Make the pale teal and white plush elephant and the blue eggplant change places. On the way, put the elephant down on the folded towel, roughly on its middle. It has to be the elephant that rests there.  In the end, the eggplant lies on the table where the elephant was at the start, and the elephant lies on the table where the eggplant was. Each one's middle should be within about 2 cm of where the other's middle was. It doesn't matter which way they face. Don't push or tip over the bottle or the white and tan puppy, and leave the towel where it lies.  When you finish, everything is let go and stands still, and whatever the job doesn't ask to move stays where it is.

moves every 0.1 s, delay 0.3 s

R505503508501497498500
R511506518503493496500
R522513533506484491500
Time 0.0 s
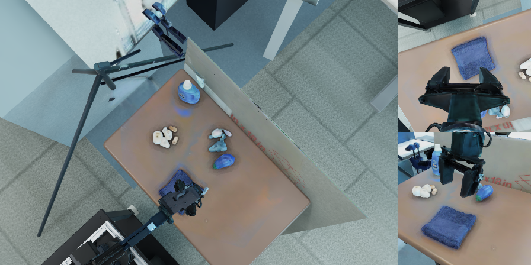C580 R484768256484599493458499591050

R529520545507475487500
R531523551508469484500
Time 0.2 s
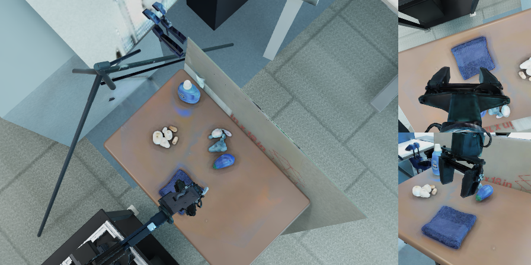C580 R486769257486599495457499590050

R531524552510465483500
R530523551509469484500
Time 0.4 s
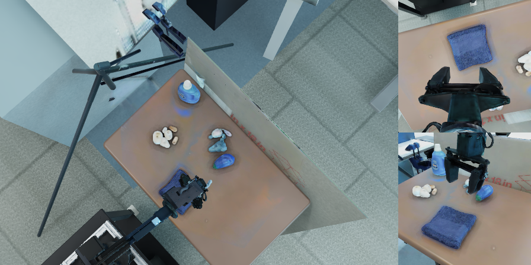C580 R493772265497600499443498582050

R528523550508473486500
R520518538505481491500
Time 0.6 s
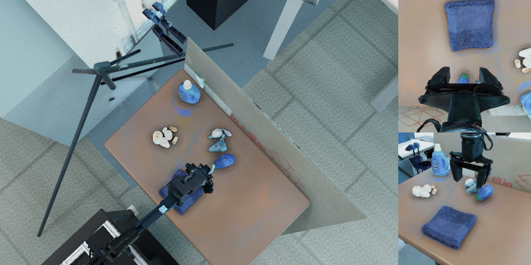C580 R500776275509599508424502565050

R512514527502490496500
R505507517502495498500
